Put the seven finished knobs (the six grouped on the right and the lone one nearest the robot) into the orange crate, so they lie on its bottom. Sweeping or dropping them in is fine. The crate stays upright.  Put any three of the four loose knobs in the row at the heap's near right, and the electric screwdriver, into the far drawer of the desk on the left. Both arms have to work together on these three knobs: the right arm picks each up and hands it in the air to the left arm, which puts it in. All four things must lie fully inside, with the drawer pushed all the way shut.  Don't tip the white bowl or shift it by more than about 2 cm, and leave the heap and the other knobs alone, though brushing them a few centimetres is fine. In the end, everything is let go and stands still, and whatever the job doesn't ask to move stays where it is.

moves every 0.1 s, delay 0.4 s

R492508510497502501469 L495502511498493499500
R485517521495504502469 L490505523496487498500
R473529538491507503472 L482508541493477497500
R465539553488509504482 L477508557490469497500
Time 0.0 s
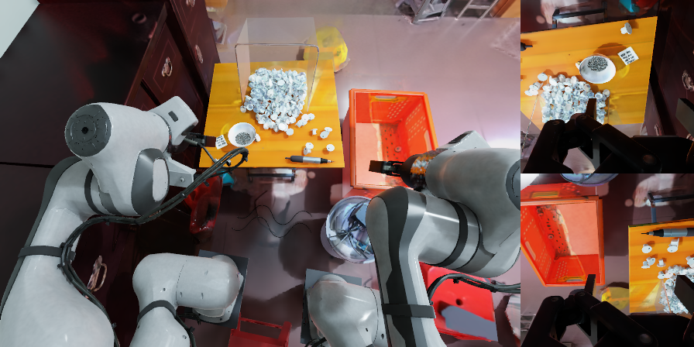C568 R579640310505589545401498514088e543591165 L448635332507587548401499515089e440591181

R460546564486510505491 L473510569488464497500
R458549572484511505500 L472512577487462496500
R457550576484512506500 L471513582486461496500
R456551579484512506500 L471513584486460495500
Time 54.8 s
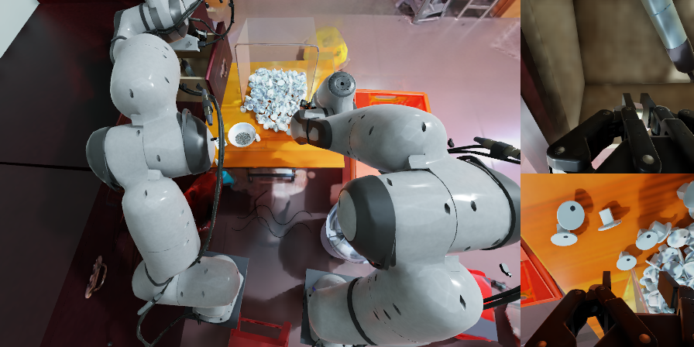C568 R542691393496590543405484525058e552576267 L431651442504593536401500510016e447590299

L493507501496498501490
L493503500497498501531
L494501498497498501531
L494501498497497501530
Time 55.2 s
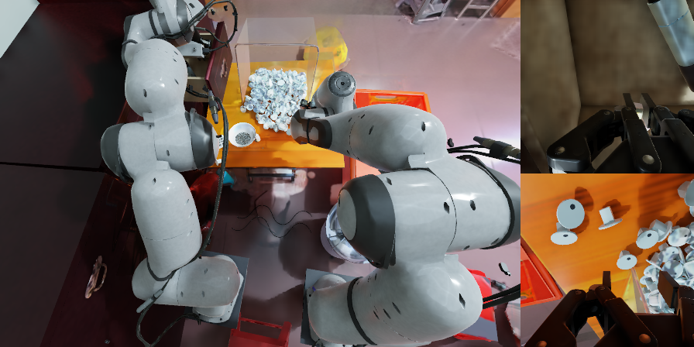C568 R543691394496590543405484525058e552577267 L431661443503596529401500510016e447596305

L494502497497497500521
L495502499497498500512
L497502500
hold
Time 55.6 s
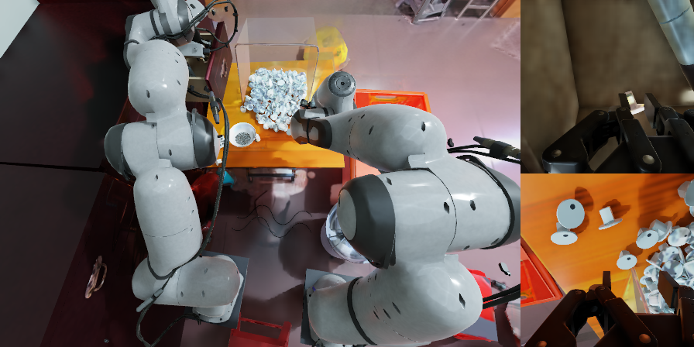C568 R543691394496590543405484525058e552577267 L431662444503596528401500510026e447598306

hold
hold
hold
hold
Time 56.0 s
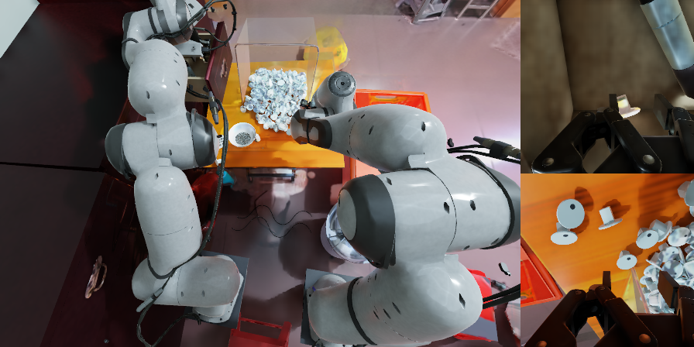C568 R543691394496590543405484525058e552577267 L429662443502597526400500508047e446599307

hold
hold
hold
hold
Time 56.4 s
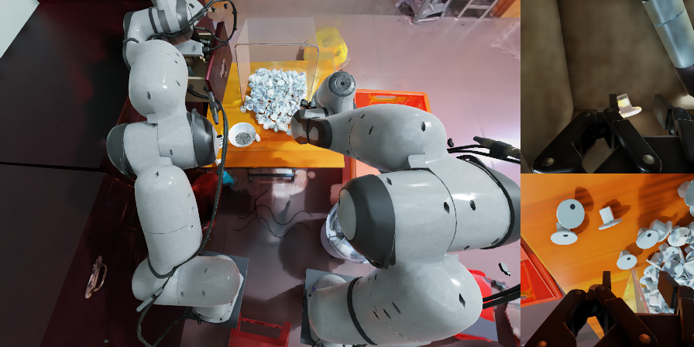C568 R543691394496590543405484525058e552577267 L429663443502597525400500508047e446600308

hold
hold
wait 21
R500507503500495500500 L500490500503500500500
R500514508500491500500 L500479499505500500500
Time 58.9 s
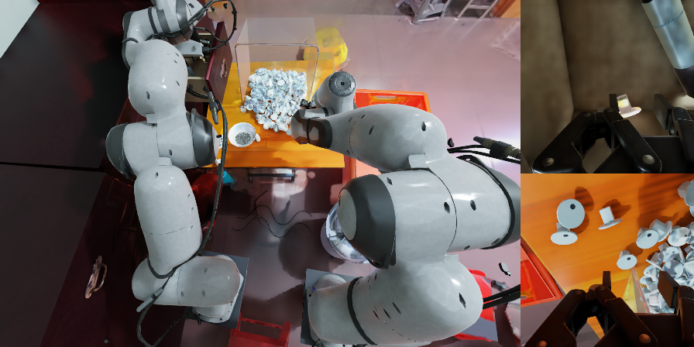C568 R543691394496590543405484525058e552577267 L429662443502597525400500508047e446599307

R501525514500488500500 L499459498509500499500
R501533521500486501500 L499442497513500499500
R499536527501489501500 L500429495514500499500
R497536530502493501500 L501422493515501499500
R495532529503496502500 L502429493513501499500
R494527527503498502500 L501439495512500499500
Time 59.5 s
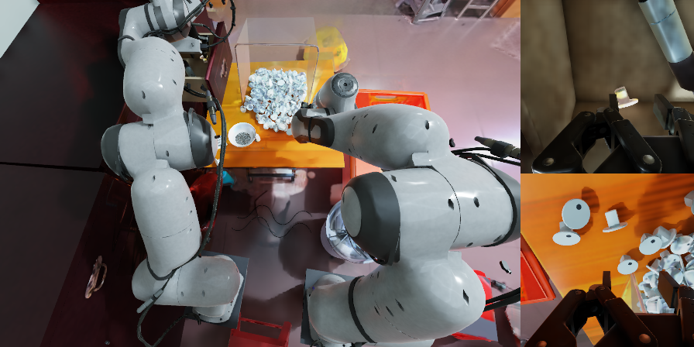C568 R543694393493591542402485516058e554578269 L429656443502596529400500507047e446596304

R495518523504500502500 L501463498508500499500
R497510519504501501500 L501484502506500499500
R498504516504501501500 L501498505504500499500
R498502514503501501500 L501504508503500500500
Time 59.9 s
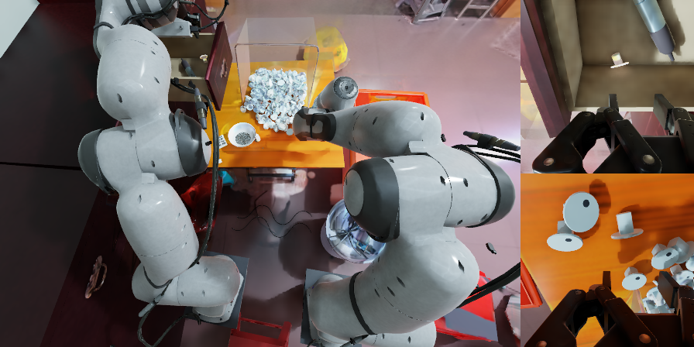C568 R543703397490591539401486508058e557583276 L429632440503591541400500508047e446587296

R498502513503501501500 L500503508
R498503512503501501500 L500500508
R498503510503501501460 L500500507
R498504507502500500460 L501500506
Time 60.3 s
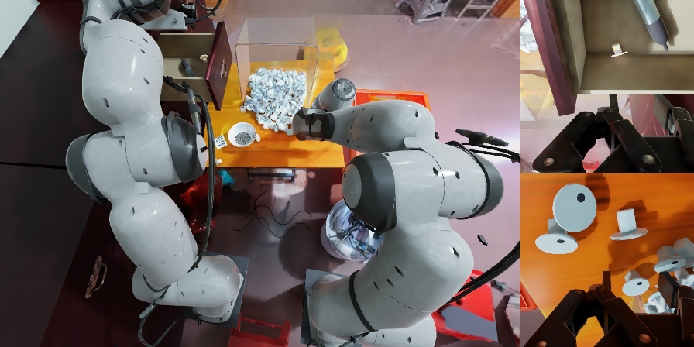C568 R542706399489591539401485508058e557586279 L429625438504590544400500508047e446583292

R498502504501500500460 L501500504
R499500502500500500460 L500500503
R500499500500500500464 L500501503
R502498499500500499470 L499501502
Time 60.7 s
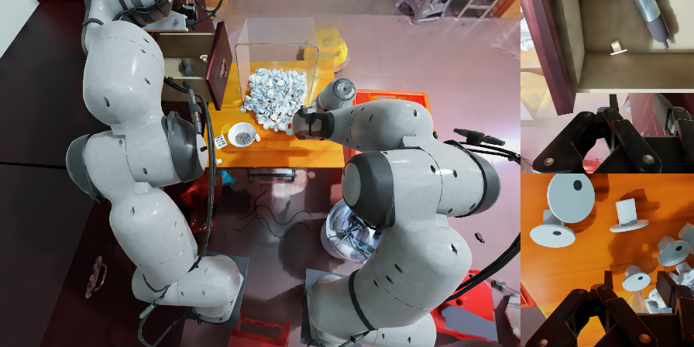C568 R542707402489590541402484508050e557587280 L429626440503589546400499508047e446583292

R502499498500500499470 L499501502
R501499498500500499470
R501499498
R501499498 L500498501
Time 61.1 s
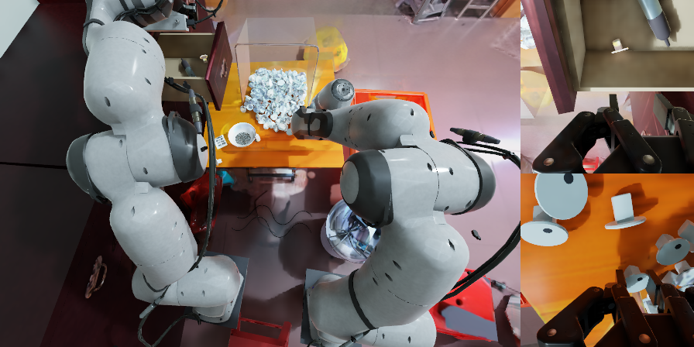C568 R541707403488590542402483508030e557588281 L429626440503588546400500508047e446583292

R501498498 L500498501
R501498498 L500498501
R500498498
R500499498
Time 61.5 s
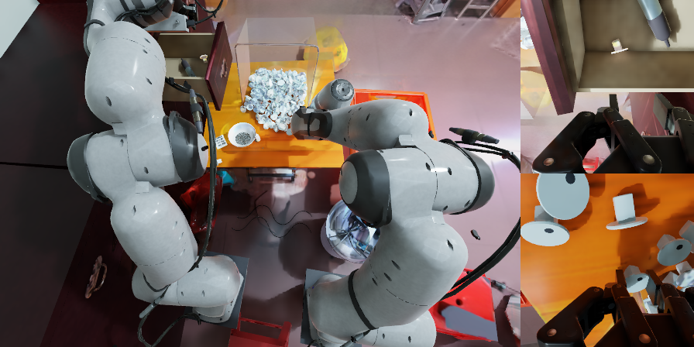C568 R542707403489590542402484508030e557588281 L429626440503589546400500508047e446583292

R500499498
R500499498
R501499498
R501499498
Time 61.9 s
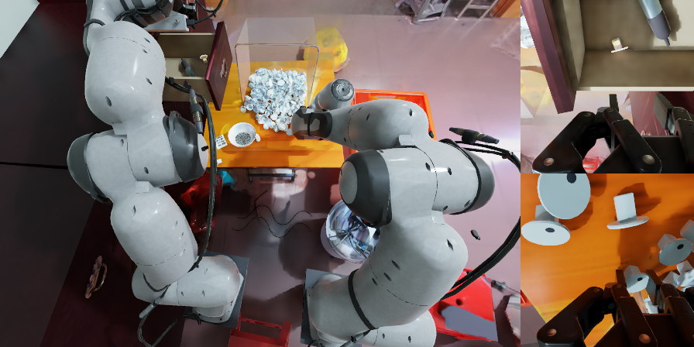C568 R542707403489590542402484508030e557588281 L429626440503588547400500508047e446583292

R500500498
R500500498
R500500498
hold
hold
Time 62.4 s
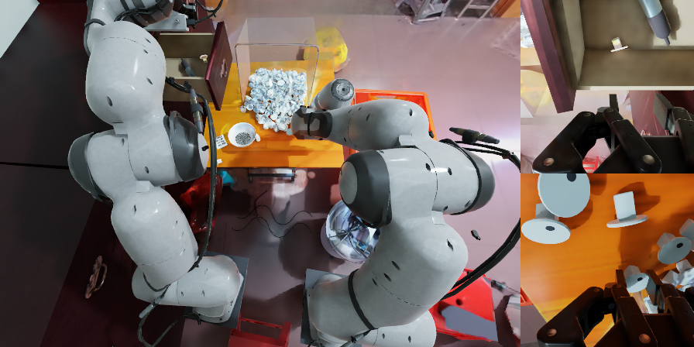C568 R542707403489590542402484508030e557587281 L429626441503588547400499508047e446584292

hold
hold
hold
R500494500 L509500486501503497500
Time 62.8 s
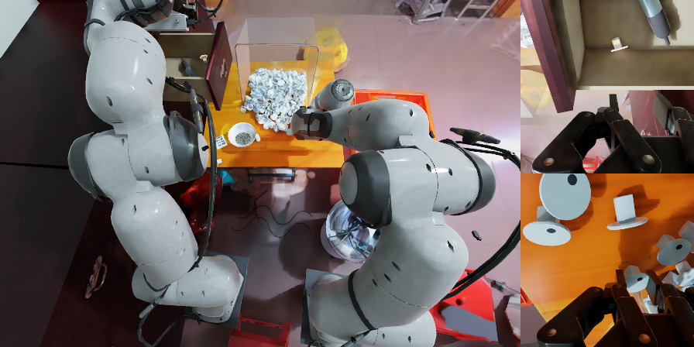C568 R542707402489590542402484508030e557587281 L429626441503588547400499508047e446583292

R500488500 L518500472502507495500
R499474498499500501490 L532500450503512492500
R498462496 L542499432505516490500
R489451488494498506490 L550498416507518489500
R480443481490497510490 L553500406508519488500
R465439473484493518490 L554502399508520488500
R455438470481490523490 L554505397508520489500
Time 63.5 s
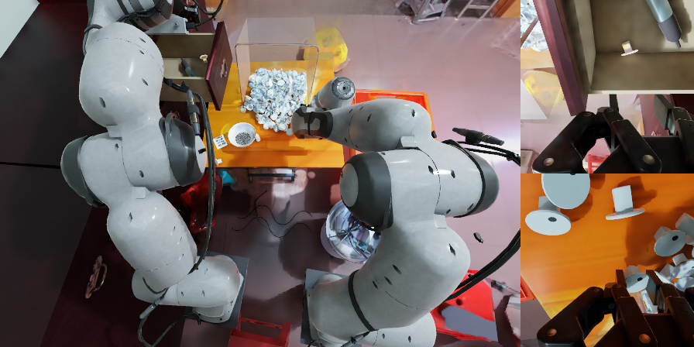C568 R542703403489589544401485507030e557585279 L434626437511587547401505515047e446580287

R445439469478487528490 L553509399508519489500
R440441470477486530490 L553513403509518489500
R437441471477486532490 L555524410509518489490
R436441473477486533490 L557533415509519490490
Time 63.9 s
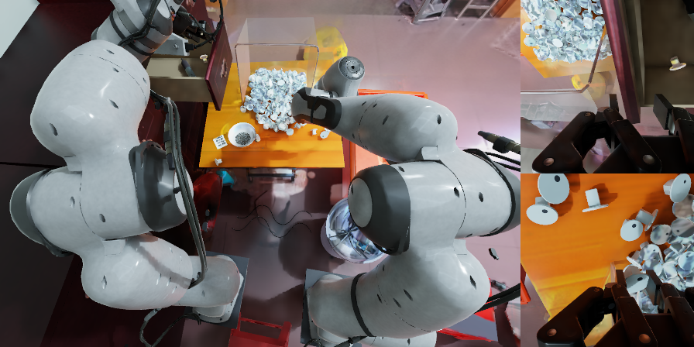C568 R538690399483591537403479508030e557580272 L448624419530582548407515532047e447570270

R437441476478486534490 L557543422508518490492
R437442479478486535490 L555548428508517490500
R445448485481488532490 L547545439507515492500
R452454489483489529490 L539541447506512494500
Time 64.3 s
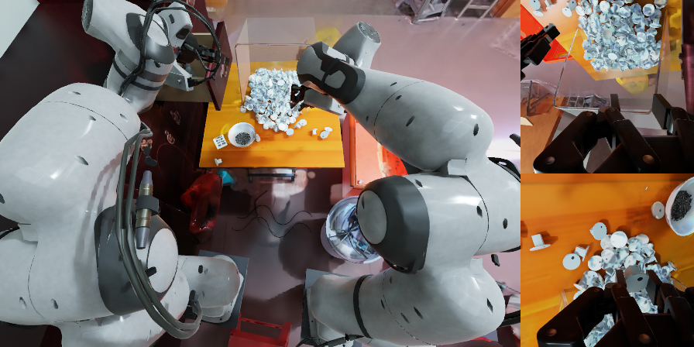C568 R520671385454589508412454507030e559577267 L466625393554572545420525555040e446565247

R468467498488493521490 L523527463505507497500
R481476503492496515490 L511516475503503499500
R490482507496498510490 L503508485
R493484507497499508490 L500505489
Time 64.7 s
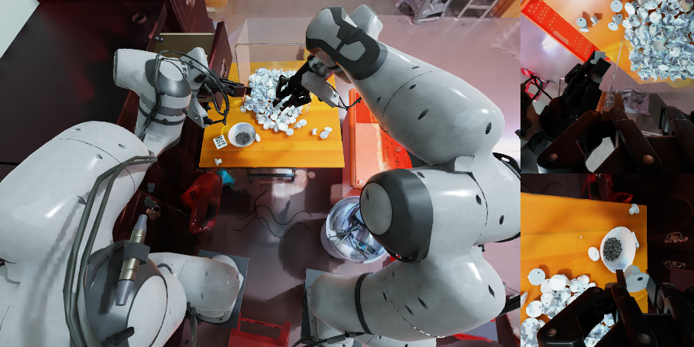C568 R505657376435575486424436509030e560578269 L482636377568562538434530569036e445565237

R494484506498499507490 L500505490
R494485505498499507490 L500506490
R496488505498500506490 L500505492
R498493504499500504490 L500503495
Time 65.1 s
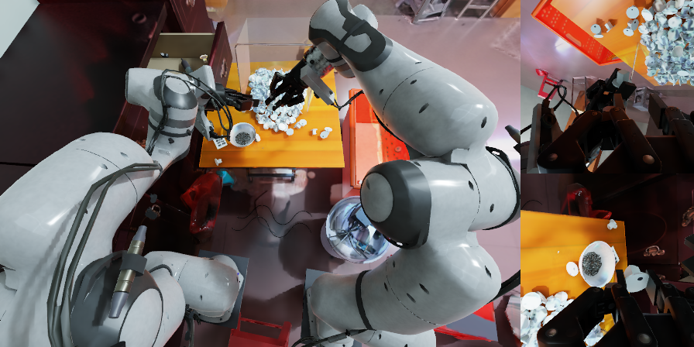C568 R499653374428565476432428511030e562582274 L488641370573558535440530574036e444565235

R499497503 L500501497
hold
hold
L500500502
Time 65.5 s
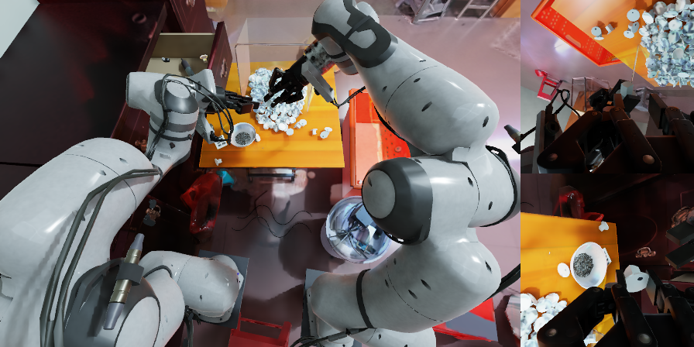C568 R498649375425561475435425512030e563583276 L488642368573559535440529574036e444565233

L500501502
L500501502
L500501502
L500501502
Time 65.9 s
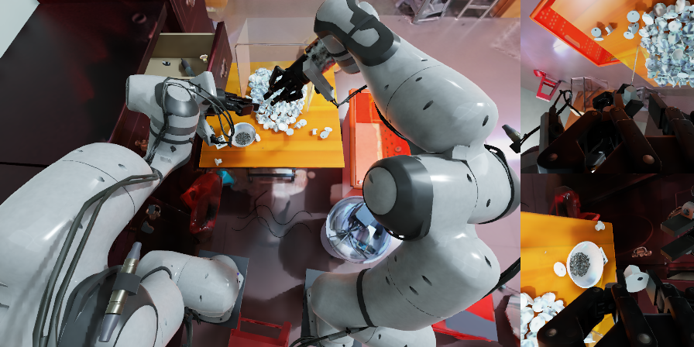C568 R497649376424559474437424512030e564584277 L488642367572559536439529574036e444566231

L500501502
L500501502
L500501502
L500501502
L500500502
L500500502
L500499502
L500499502
R501501499 L500499502
R501502499
R501502499
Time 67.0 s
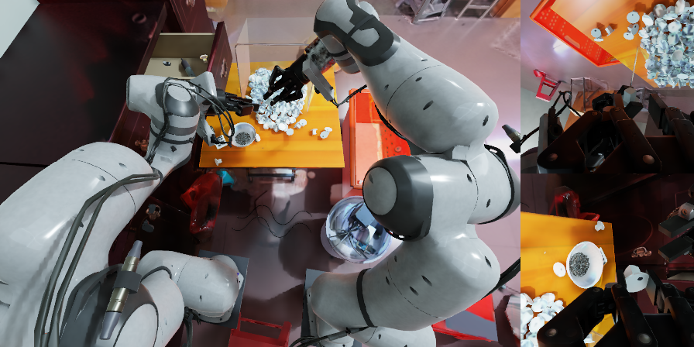C568 R497649376424559475437424512030e564584277 L488643367572559536439529574036e444565232

hold
hold
hold
hold
hold
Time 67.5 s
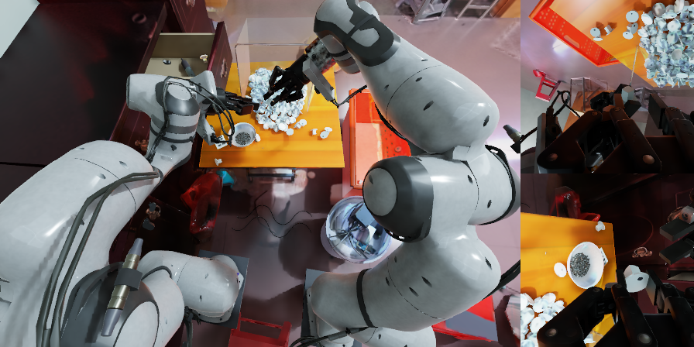C568 R497649375424560475436424512030e564584276 L488643368572559536439529574036e444565232

L504503501
L509506504
L515511507
L520515511
L523518513
L524519515
L521517514
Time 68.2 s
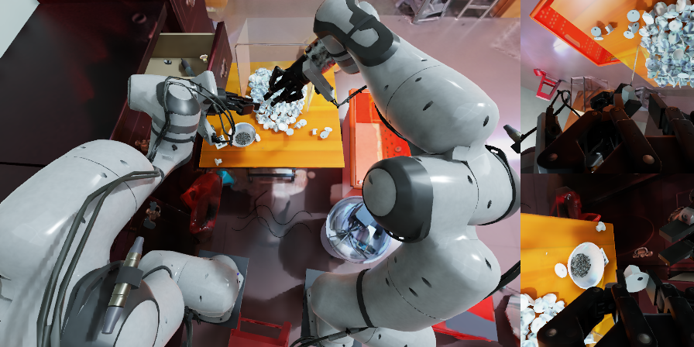C568 R497649375424560474436424512030e564584276 L488643368573559536440529574036e444565233

L518515513
L511510509
L506505506
L502502504
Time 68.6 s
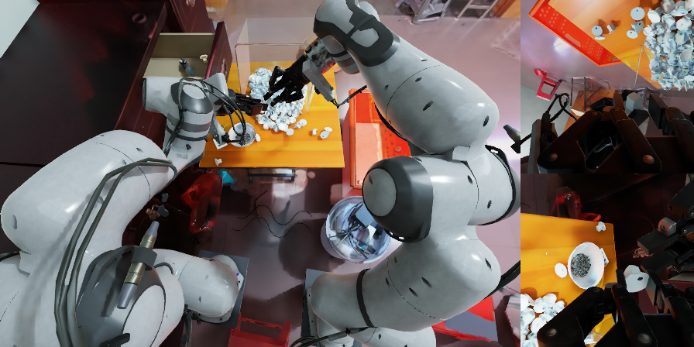C568 R497649375424560474436424512030e564584276 L495648371573558536440530574036e445565238

L501500502
L501500502501500501464
L501500501501500501464
L501500501501500501467
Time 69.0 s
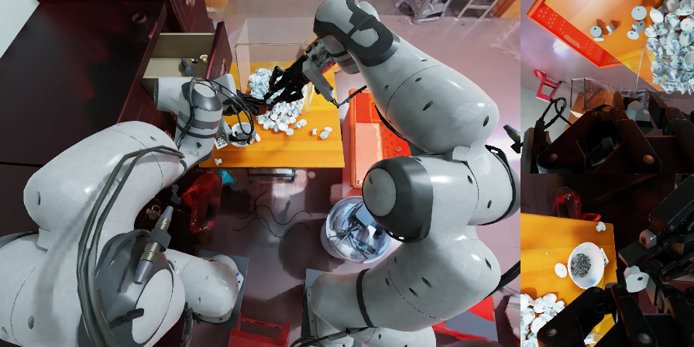C568 R497649375424560474436424512030e564584276 L499651373573559535440530574036e447565243

L500500501501500501477
L500500500500500500483
L500500500500500500483
L500500500500500500483
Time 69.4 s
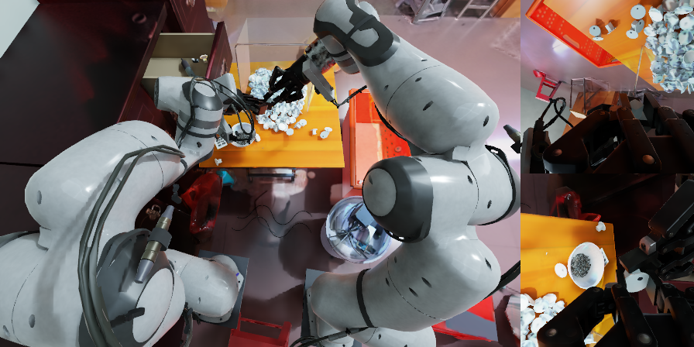C568 R498649375424560474436424512030e564584276 L499651374573559536440529574021e447565243

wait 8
R499500500500500500518
R499500500500500500518
R499500500500500500518
R500500500500500500511
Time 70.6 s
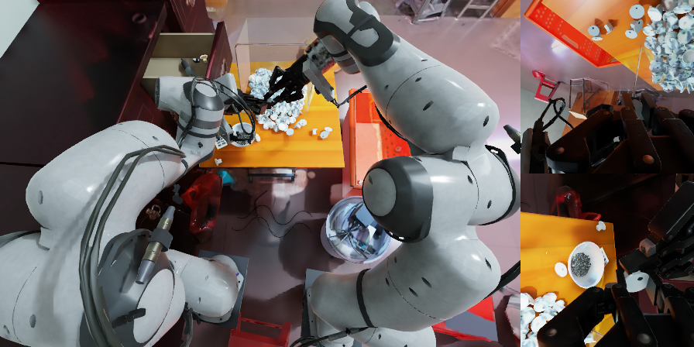C568 R498649375424560475436424512030e564584276 L499651374572559536440529574018e447565243

hold
hold
hold
hold
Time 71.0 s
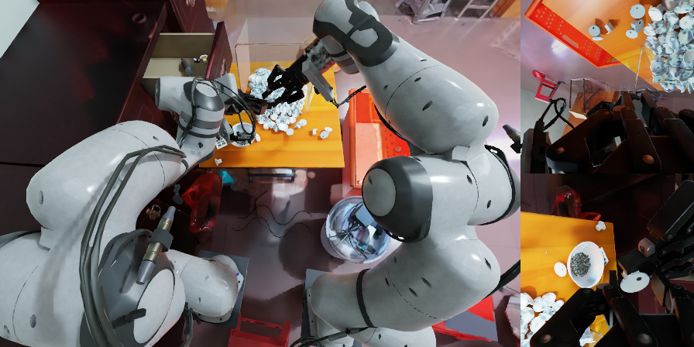C568 R497649375424560475436424512046e564584276 L499651374572559536440529574018e447565243

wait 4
R503498501 L499499499
R506496501 L498499499
R513491504499501500500 L492493496
R519486506 L486488493
R525488508498507497510 L472476493499498501490
R529491508496511494510 L461467493498497503490
R528503507493520489507 L450456503495492507490
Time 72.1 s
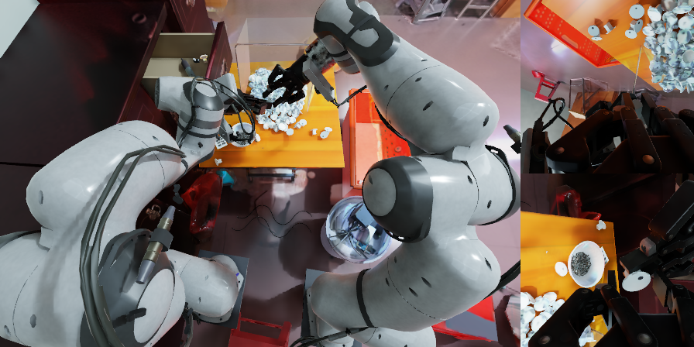C568 R498649376424560475436424512048e564584276 L499651374572559536439529574018e447565243

R526514507492527485500 L444450513493488509490
R523525505491532482500 L440449527491483512490
R521530501491534481500 L439452538490481513490
R522532499490535480500 L439462549489479514490
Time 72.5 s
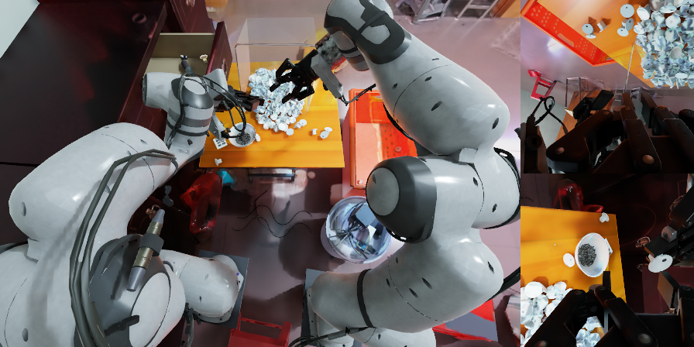C568 R505647379424562481435426518058e565583275 L490646375570560538437528573018e446565240

R522533499490536479500 L441472558488479515490
R523533499490536479500 L442487569487478515490
R522533500490536479500 L442497577487478515490
R522532501491536480500 L442503582487478515490
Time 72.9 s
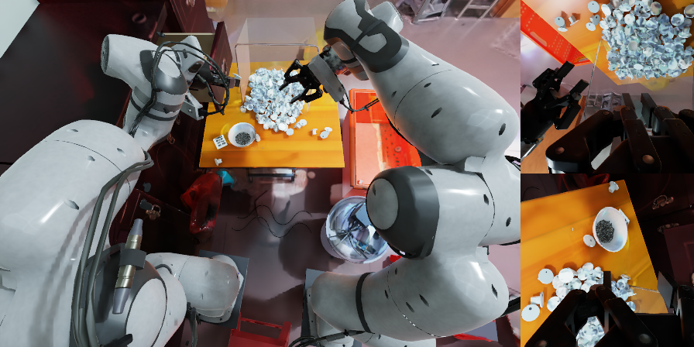C568 R512653384429570496434436540057e563579270 L474632381559568544425524562018e445565237

R522532502491537481500 L441504585487477515490
R522532503491537481500 L443505583488478515490
R522532504491537481500 L444505581488479515490
R521532506492536482500 L454515568489482513490
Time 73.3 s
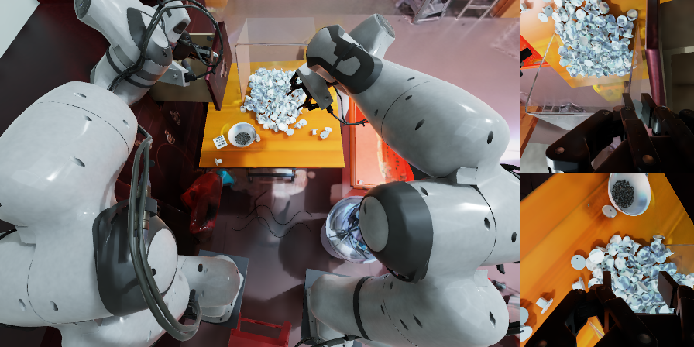C568 R520664386449585513444456570057e558575263 L453625399535581547410516539018e446566251

R520533508493536483500 L462524557490485511490
R516537510494531486500 L476538541490490508490
R513540512495526488500 L486547528490494506490
R507538513496518492500 L492550518491496505490
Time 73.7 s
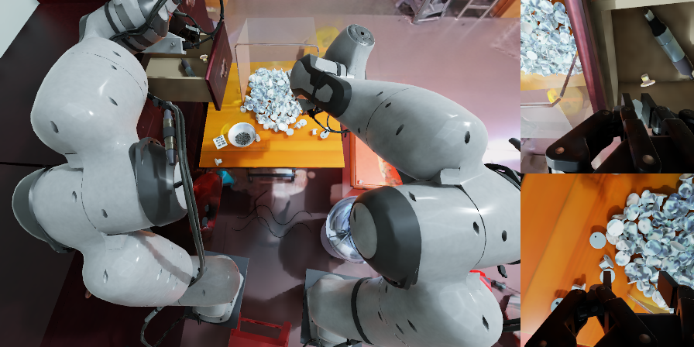C568 R528674388474595520466472590057e555574263 L437628420515590542402507519018e446572274

R503534514498512495500 L494550512491497504490
R500523514499507498500 L495543508491497504490
R499514512499504499500 L496537507491498504490
R499507510 L496526506492498504490
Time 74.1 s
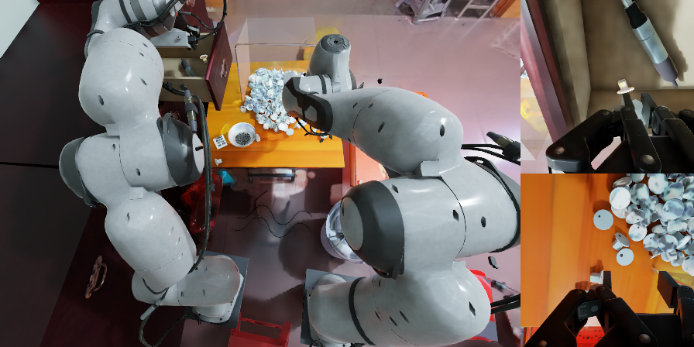C568 R534683388495598519490481598057e552576266 L430641431506594533401503511018e445582290

R498504509 L496518506493498504490
R497504508 L496508505496498504490
R497505507 L495500504498498504490
R497505505 L495495502499498503529
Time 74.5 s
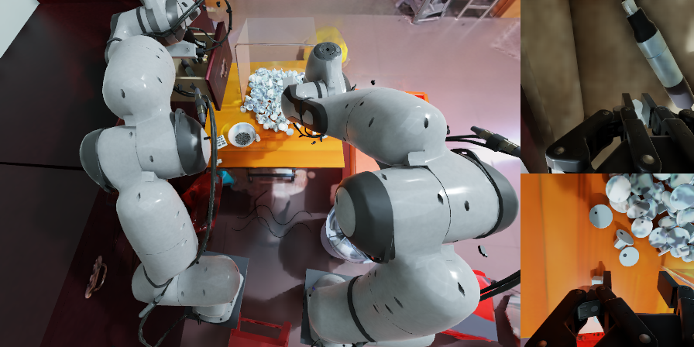C568 R535689389498598517496482598057e552578270 L430657433505597524401503510018e445589298

R499504503 L496493501499498503529
R500502501 L496493500499498503529
L496494500499498503520
R501499498 L498495501500498502511
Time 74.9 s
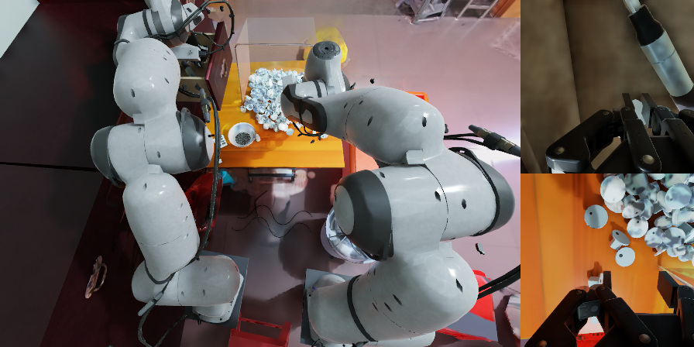C568 R534689391499598518497482598057e551579271 L430662434504598521401502510018e445593302

R501498497 L499498501
R500498497
R500499498
R500499498
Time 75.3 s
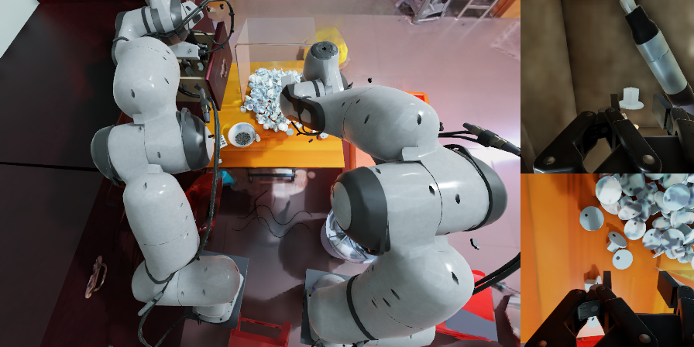C568 R534690392499598518498482598057e551580272 L429661434503598520400501509046e445593302

R500499498
R500499498
R500499498
hold
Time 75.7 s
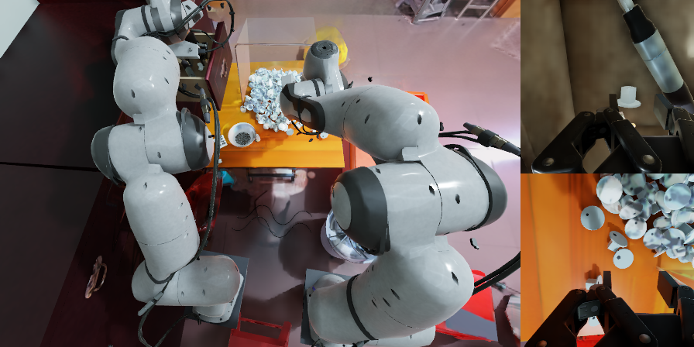C568 R534690392499599517498483599057e551580272 L428660434502598520400500508047e445593302

hold
hold
hold
hold
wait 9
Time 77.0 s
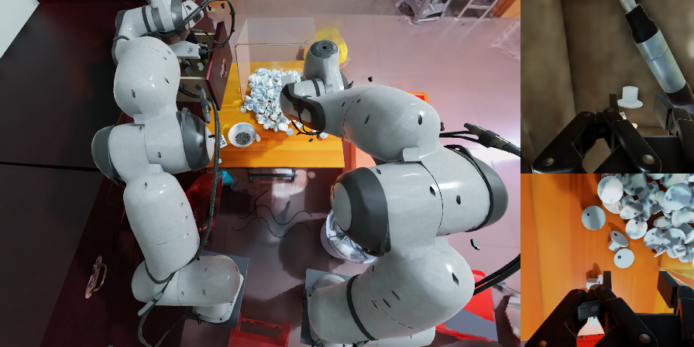C568 R534690391499599517498483599057e551580272 L429660434502598520400500508047e445593302

hold
R499507503496504500500 L500489499502500500500
R499515504492509501500 L500480498504500500500
R498525507488513501500 L500461496507500500500
R496533514486515501500 L500446493509500499500
R495539517489512502500 L500434488511500499500
R494542518492509502500 L500427485511500498500
